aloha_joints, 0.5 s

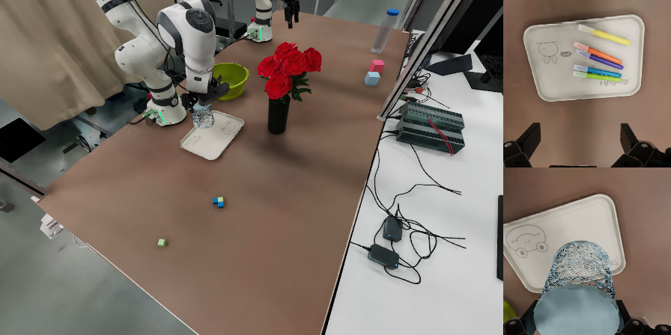R joints -5 -25 -8 -150 -3 106 5, 287 -592 227, -32 8 -94, -26 -97 1, 83. L joints -51 -16 3 -142 17 135 121, 358 198 267, 26 0 -97, -1 100 0, 88. Camera 820 -1090 765, -30 50 -81, 87 49 -2
[-0.891, -0.281, 0.056, -2.472, 0.296, 2.351, 2.110, 0.99, -0.084, -0.445, -0.140, -2.626, -0.047, 1.855, 0.093, 0.94]

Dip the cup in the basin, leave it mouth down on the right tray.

[-0.891, -0.281, 0.056, -2.472, 0.296, 2.351, 2.110, 1.00, -0.082, -0.291, -0.160, -2.749, -0.039, 2.154, 0.059, 0.49]
